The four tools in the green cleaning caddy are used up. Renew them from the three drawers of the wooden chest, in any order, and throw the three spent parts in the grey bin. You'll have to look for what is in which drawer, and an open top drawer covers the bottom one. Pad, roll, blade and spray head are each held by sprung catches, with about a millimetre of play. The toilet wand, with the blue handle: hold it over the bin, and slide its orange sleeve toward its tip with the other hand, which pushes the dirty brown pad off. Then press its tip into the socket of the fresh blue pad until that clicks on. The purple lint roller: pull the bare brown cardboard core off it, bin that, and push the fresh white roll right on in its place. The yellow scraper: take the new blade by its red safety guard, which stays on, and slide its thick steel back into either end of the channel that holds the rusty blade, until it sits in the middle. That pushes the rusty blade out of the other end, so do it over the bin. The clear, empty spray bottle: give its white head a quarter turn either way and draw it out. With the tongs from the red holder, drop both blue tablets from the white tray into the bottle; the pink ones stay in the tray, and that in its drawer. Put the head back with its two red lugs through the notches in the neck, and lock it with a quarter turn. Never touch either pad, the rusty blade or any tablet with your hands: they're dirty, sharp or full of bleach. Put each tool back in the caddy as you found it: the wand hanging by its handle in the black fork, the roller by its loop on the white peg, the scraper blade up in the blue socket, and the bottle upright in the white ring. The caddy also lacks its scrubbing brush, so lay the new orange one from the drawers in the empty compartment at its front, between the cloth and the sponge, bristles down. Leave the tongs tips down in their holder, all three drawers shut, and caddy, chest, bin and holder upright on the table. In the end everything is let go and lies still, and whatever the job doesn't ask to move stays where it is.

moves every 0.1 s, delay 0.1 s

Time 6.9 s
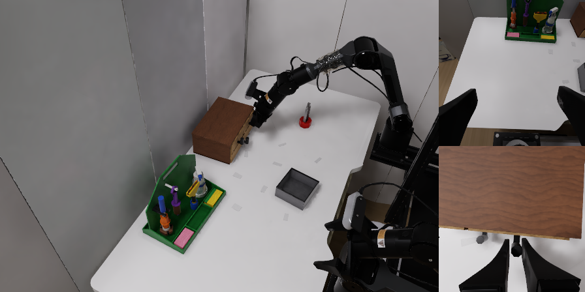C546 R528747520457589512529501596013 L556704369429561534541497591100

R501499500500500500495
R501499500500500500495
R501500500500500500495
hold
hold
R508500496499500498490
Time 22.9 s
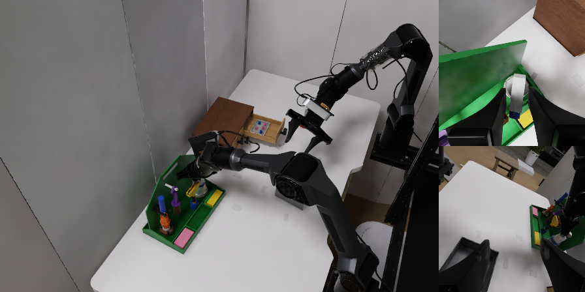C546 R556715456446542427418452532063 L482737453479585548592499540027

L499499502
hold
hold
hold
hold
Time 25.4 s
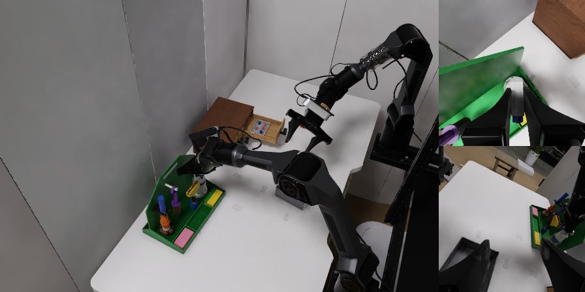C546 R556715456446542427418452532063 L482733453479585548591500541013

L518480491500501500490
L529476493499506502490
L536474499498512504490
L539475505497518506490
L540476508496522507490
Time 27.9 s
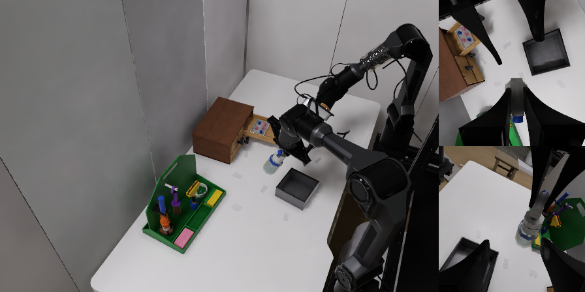C546 R556715456446542427418452532063 L547708449505590542556533424014

L515493492499511503490
R500499497500498500500 L513494492499509503490
R501498494499497500500 L512495492499508503490
R500497493499497501500 L511494492499508503490
R500496492499496501500 L511494493499507502490
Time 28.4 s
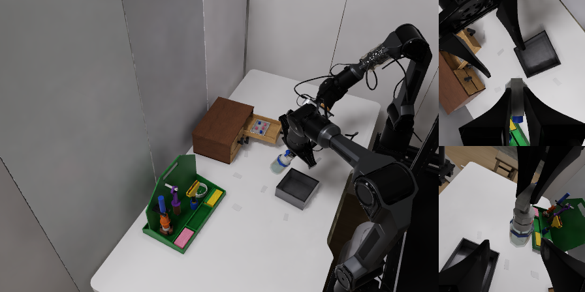C546 R556715455447541426418453532063 L553707447507591541543534417014

R500496493500496502500 L510495493499507502490
R500495493500496502500 L511495492499507502490
R500496493500496502500 L510495492499507502490
R500497495500497501500 L507495494499505501490
R500498497 L505496495500503501490
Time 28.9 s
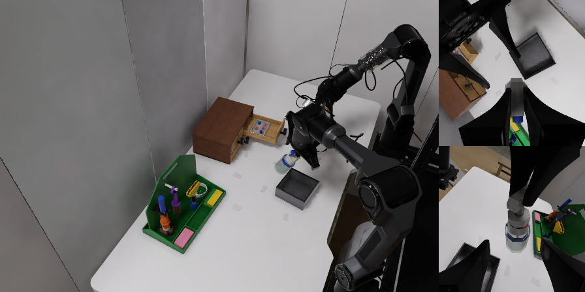C546 R556714453450540423417453530063 L556706445508591540535535413014

R500498498 L503497496
R499498499 L503496497
R499498499 L502496498
L502496498
L501497499
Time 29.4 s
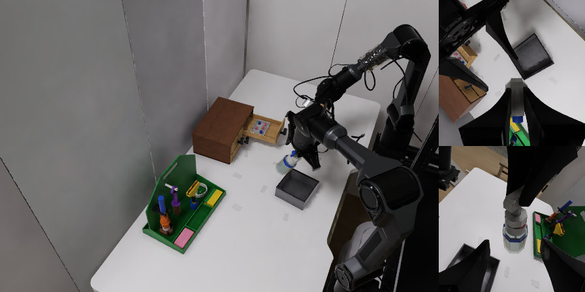C546 R556713452450540423417452529063 L557705444508591540533535413014

L501498499
hold
hold
hold
hold
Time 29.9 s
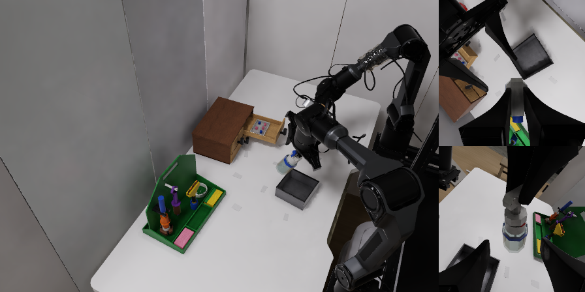C546 R556713452451540423417452529063 L557705444508591540533535412014

hold
R495505492497501500500
R490508487495501499500
R487508485494502499500
R488505488494503500500
R489502490496502501500
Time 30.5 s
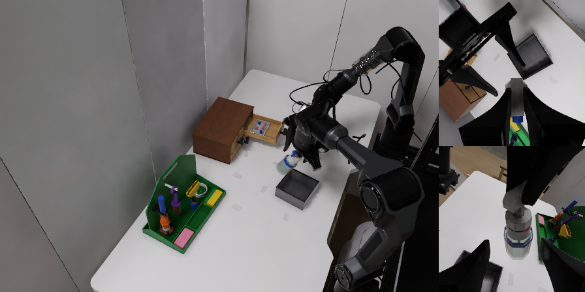C546 R554716448451538421416456531063 L557705444508591539533535412014

R491501492
R492500493
R493501494
R493502494
R492502495
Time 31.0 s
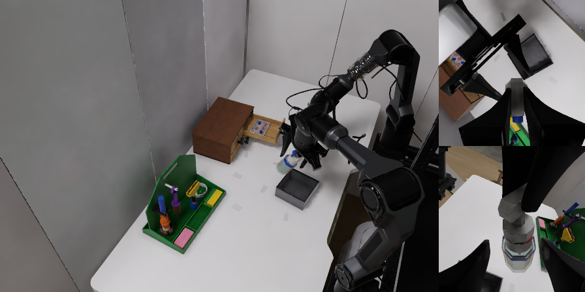C546 R552717444451535420416457533063 L557705444508591540533535412014

R492502496
R494502499
R495502502
R496502503
R496501503
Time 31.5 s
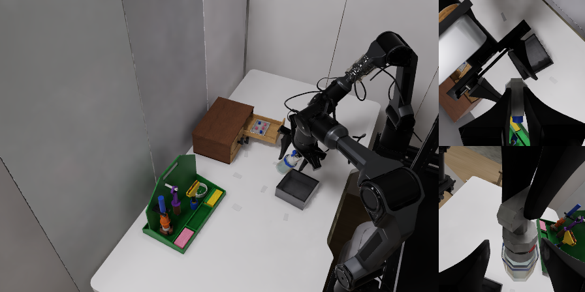C546 R551718442452534419416457533063 L557705444508591540533535412014

R496501503
R496501503
R497501503
R498500502
hold
hold
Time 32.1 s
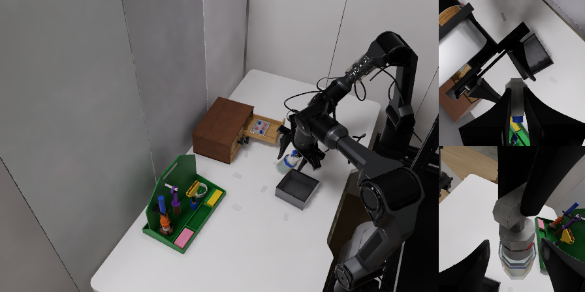C546 R550718442450535421416456533063 L557705444508591540533535412014

hold
R500500500500500500480
R500500500500500500480
R500500500500500500490
hold
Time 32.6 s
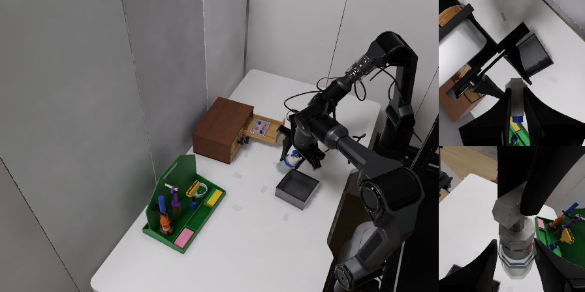C546 R550718443450535421416456533044 L557705444508591540533535412014

hold
hold
R500500500500500500486
R500500500500500500486
R501500500500500500490
R501500500500500500490
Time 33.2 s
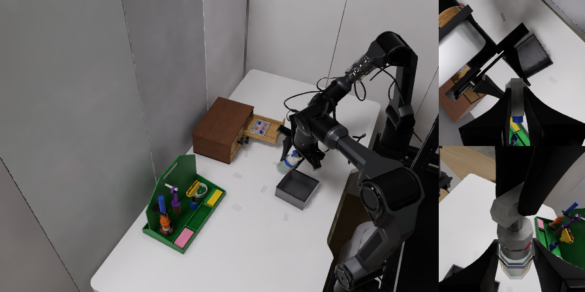C546 R549718443450535421417456533040 L557705444508592539533535412014

R501500500500500500490
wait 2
R500500500499503500490 L499500500503494498490
R500500500497505501490 L499500500506488497490
R500500501497506501490 L499501500509482496490
R500500501496507501490 L499500501510479495490
R500500502496507501490 L499500502511478494490
R501499502496508501490 L500500502511478494490
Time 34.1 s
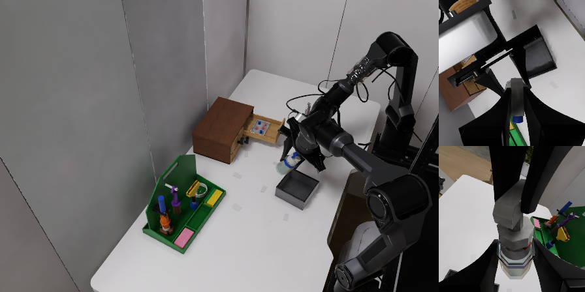C546 R549718442444532423420456540040 L557705443503588548548540422014

R501499502496507501490 L500499502511479494490
R501499501495507501490 L500499501511479494490
R501499501496507502490 L499499501511479495490
R501499501496507502490 L499499501511479495490
R500499502495507501490 L499499502511479495490
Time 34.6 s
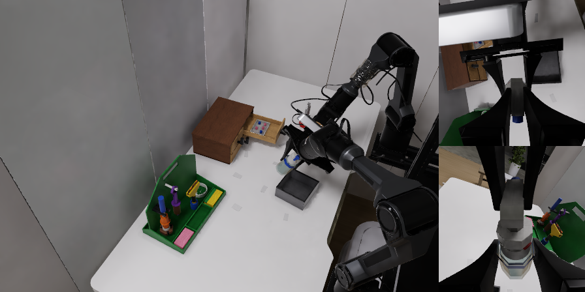C546 R549718442436527428425456550040 L557705443494581559570545444014

R500499502495507501490 L499499502511479495490
R500499501495507501490 L499500501511479495490
R500499501496507501490 L499500501511480495490
R500500501496507502490 L499500501511480495490
R500500501495507502490 L499501501511480495490
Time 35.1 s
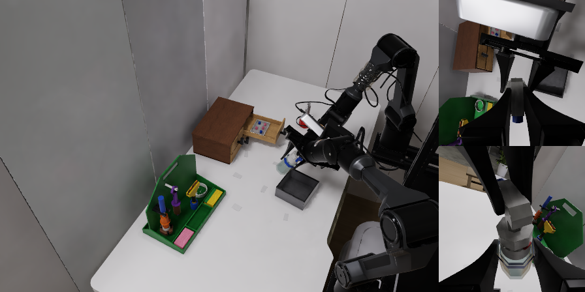C546 R548718443429522434432457559040 L557705444481573565584546472014

R500500501495507502490 L500501500511480495490
R500499501495507502490 L500501500511480495490
R501500501497505501490 L499501500508486497490
R501500500498502501490 L499501500504493498490
R502500499 L499502499
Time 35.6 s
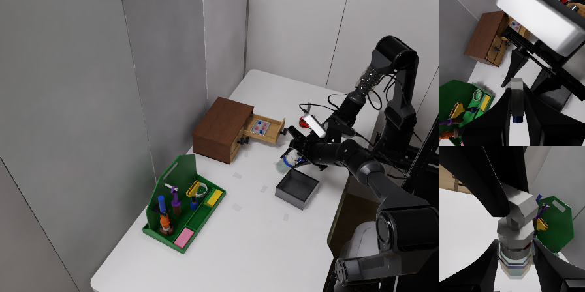C546 R547717444422518440439459568040 L557704444468566568590544500014

R503501498 L500504498
R503501498 L500504498
R503501498 L500504498
R502501498 L500504498
R502500498 L499503498
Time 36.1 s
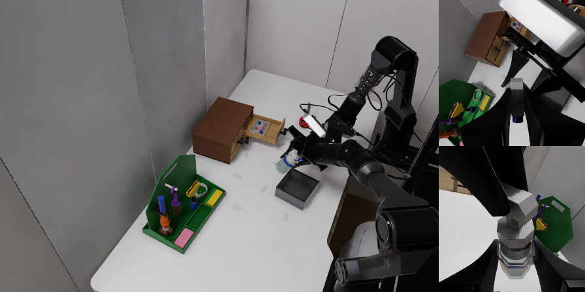C546 R548717444422517440439459568040 L557704444468565569590543501014

R501500499 L499502498
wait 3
L501498499
L502496499
L503493498
L503491498
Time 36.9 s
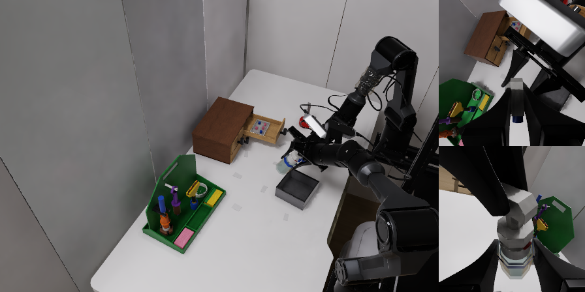C546 R548717443422517440439459568040 L557704444468566568590543501014

L503489499
R499501502 L504488500
R499501502 L504487500
R499501502 L503489500
L504488501
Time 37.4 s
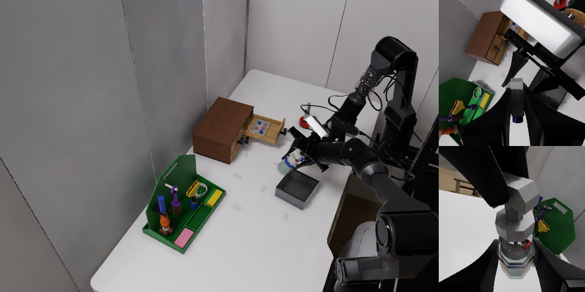C546 R549717443423517439438459567040 L558702442467566567590544501014

L505488502
L506487502
L507487502
L507487502
L507486502
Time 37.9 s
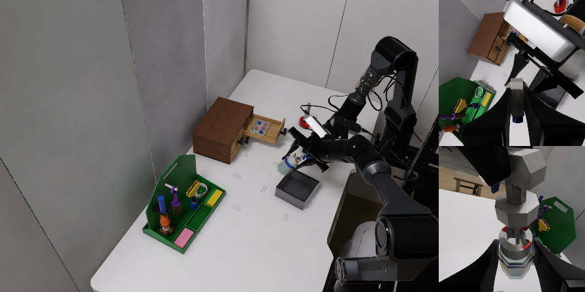C546 R549718443423517439438459567040 L560699442467566567590544501014

L506486501
L506488501
L506489502
L506489502
L507487502
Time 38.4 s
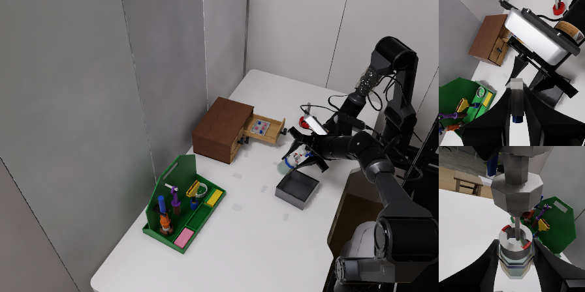C546 R549718443423517439438459567040 L561696441467566567590544501014

L507487501
L507487501
L507487501
L507487501
L506489502
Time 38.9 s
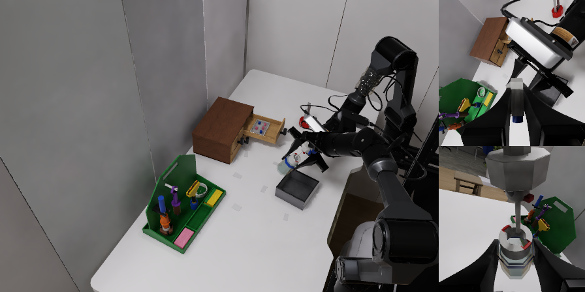C546 R549718443423517439438459567040 L562693441467566567590544501014

L505491502
L504493502
L503494502
L503495503
L503495503
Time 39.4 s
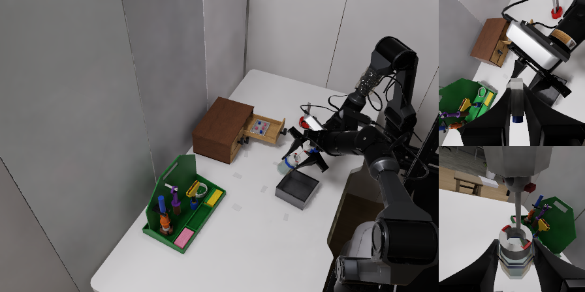C546 R549718443423517439438459567040 L563692441467566567590544501014

L503496502
L502498501
hold
hold
hold
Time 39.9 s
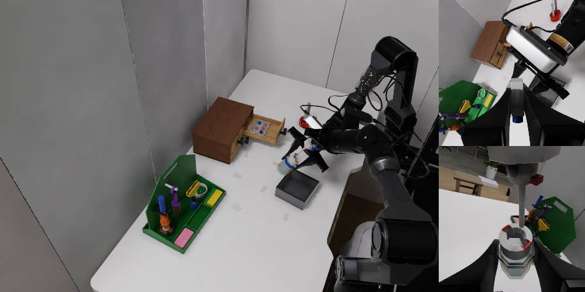C546 R549718443423517439438459567040 L564690441468566568590543501014

R504501514499503499490
R508504528498505498490
R509503525498504498490
R500499527496506498490
R491496529495509498490
R487497532494511497490
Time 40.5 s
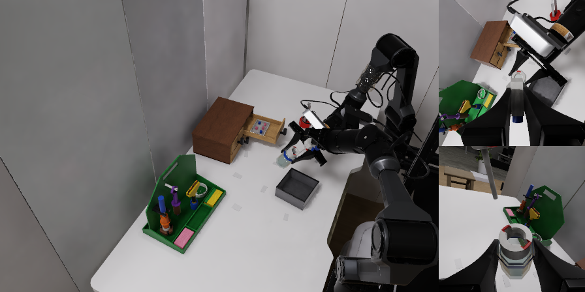C546 R548720453418520446443462573040 L564690441468566568590543501014

R484498535494512496490
R482498538494513495490
R481498537494513496490
R480497538494514496490
R480497538493514496490
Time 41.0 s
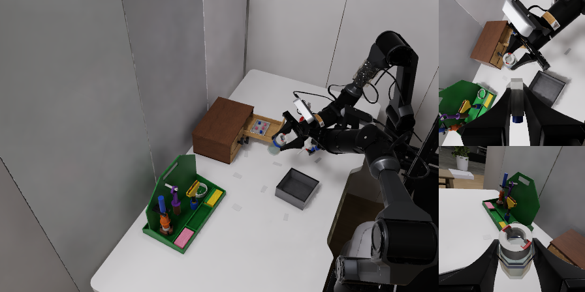C546 R541720468411521459455471584040 L564690441468566568590543501014

R481499537494514495490
R481500538494514495490
R480501539494514494490
R481501538494513495490
R481502538493514494490
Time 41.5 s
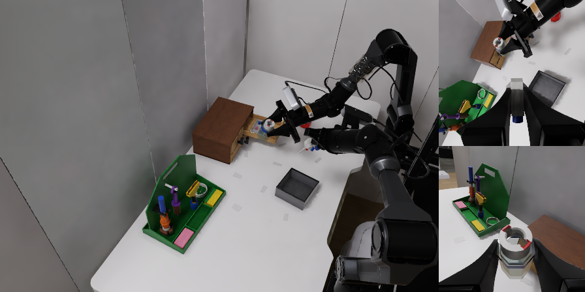C546 R533719484406524476471480594040 L564690441468566568590543501014

R481504538493514494490
R481504537494514494490
R481504538494514494490
R481504539494514494490
R481504537494513494490
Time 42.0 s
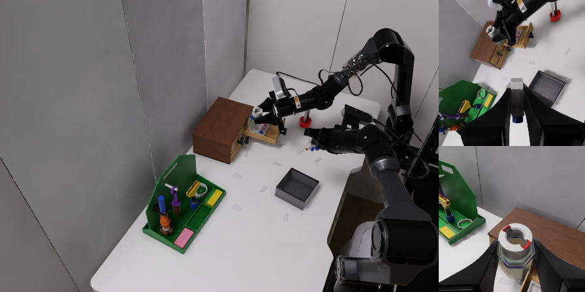C546 R524719501405530493489488599040 L564690441468566568590543501014

R481504538493514494490
R482504537493514495490
R484504534494513495490
R489504525496509496490
R490507519497507497490
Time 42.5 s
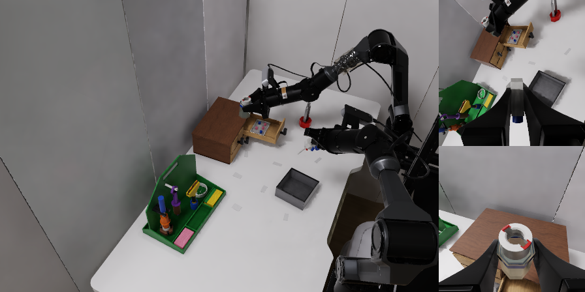C546 R517720516407536509508497600040 L564690441468566568590543501014

R491509515498505497490
R492510514498505498490
R493508512499504498490
R494506510499503498490
R496507506
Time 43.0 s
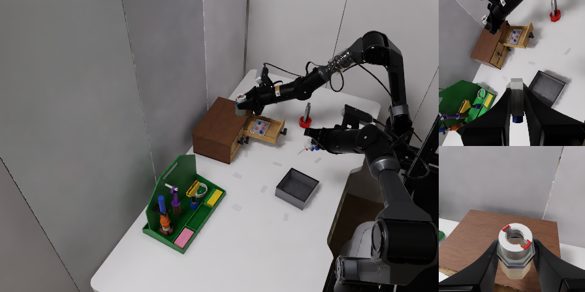C546 R514723522409539515516500599040 L564690441468566568590543501014

R497508503
R497510502
R497509501
R497506501
R497501501
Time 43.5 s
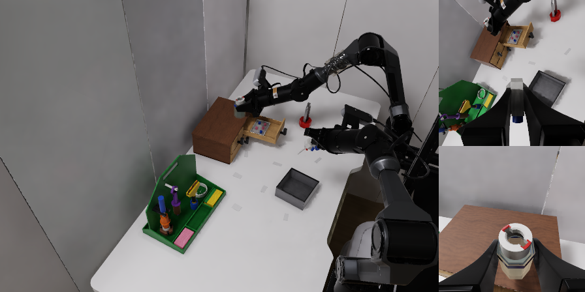C546 R513727523410542515517500599040 L564690441468566568590543501014

R498499501
R498499500
hold
hold
hold
hold
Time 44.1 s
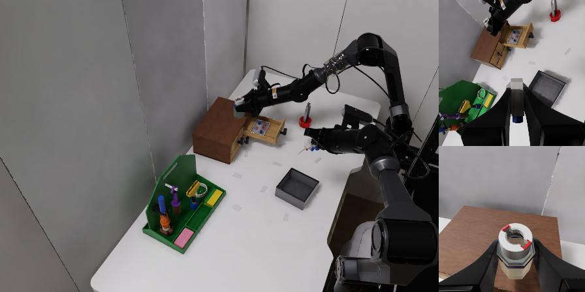C546 R512727524410541515517500599040 L564690441468566568590543501014

hold
hold
R500500500501500500514
R500500500501500500509
hold
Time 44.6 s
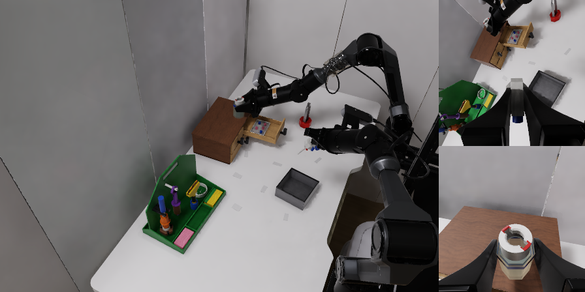C546 R512727524410540516517500599047 L564690441468566568590543501014

hold
R501502500
hold
hold
R501502500500500500513
R501502500500500500513
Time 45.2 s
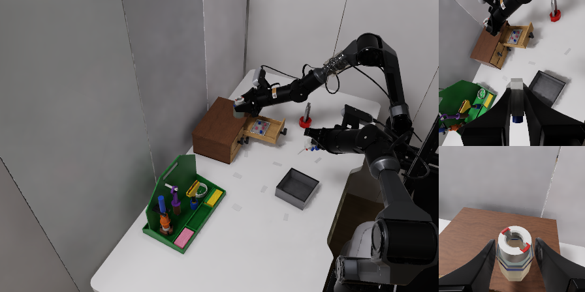C546 R512727524410540516517499599052 L564690441468566568590543501014

R501501499500500500507
R501502499
hold
hold
hold
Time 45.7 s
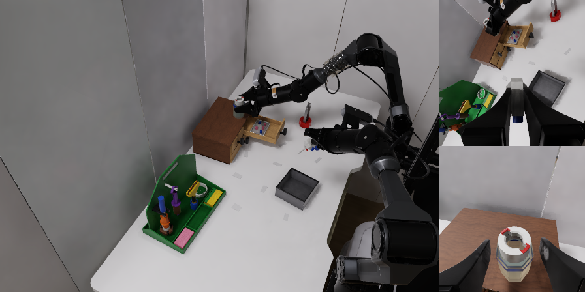C546 R512726524410539516517499598061 L564690441468566568590543501014

hold
R514494498
R527487496
R533481494
R535478501500502500500
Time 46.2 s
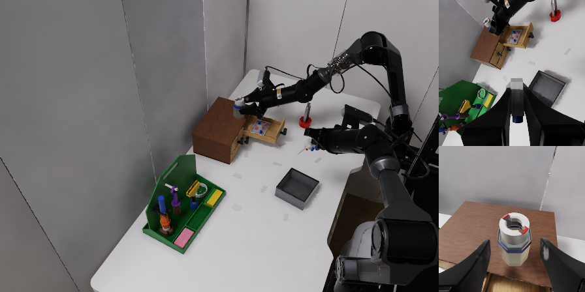C546 R518727523410542516517499599061 L564690441468566568590543501014

R537481508500505499500
R540485513500506498500
R529492510500505497500
R530496510500505496494
R534498511500506495494
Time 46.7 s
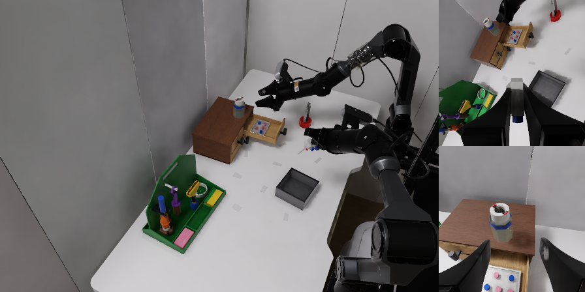C546 R532720525412542521523499597060 L564690441468566568590543501014

R541499514499508495500
R530499510499506496500
R531500509499506496500
R536501508499506496500
R543503508498507495500
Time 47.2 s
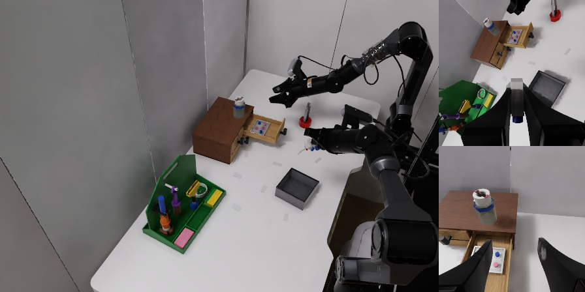C546 R545720530417547529532498595056 L564690441468566568590543501014

R531503506498505496500
R531504504498504496494
R536506503498505495494
R542508503498506495500
R532507502498505496500
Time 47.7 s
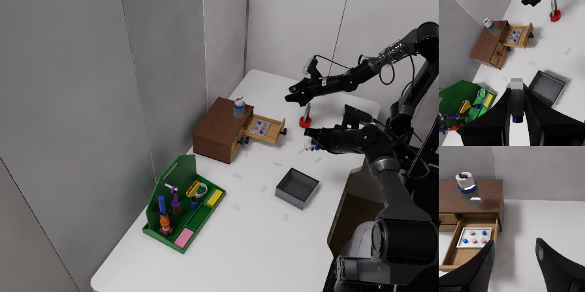C546 R561722532422552535539497592051 L564690441468566568590543501014

R531508500497504496500
R535509499497504496500
R541512498497505495500
R531509497497504496500
R530511496497504496493
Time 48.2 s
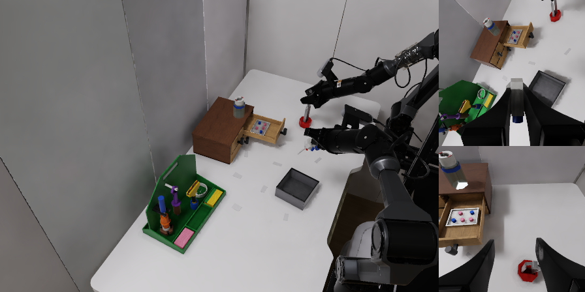C546 R575725533428557539546497589051 L564690441468566568590543501014

R532513495496504496493
R535515495496504496500
R529514495497504496500
R516515498497503498500
R506516501498501499500
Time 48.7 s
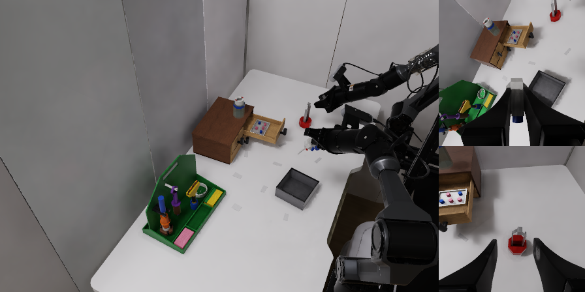C546 R588731532433562542551498586044 L564690441468566568590543501014

R500515503498501500500
R498513503
R498511502
R498509502499500500500
R498509501
